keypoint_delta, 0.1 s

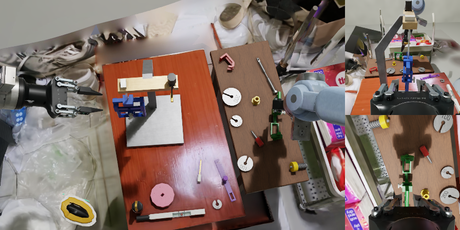R 310 1253 412, 2 96 26, -100 0 7, 23. L -176 1044 358, 87 50 6, 8 0 -100, 38. Camera 1352, 0 95 30, 100 0 0

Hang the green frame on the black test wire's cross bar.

R499505502495500501504500500 L500500500500500495500500504
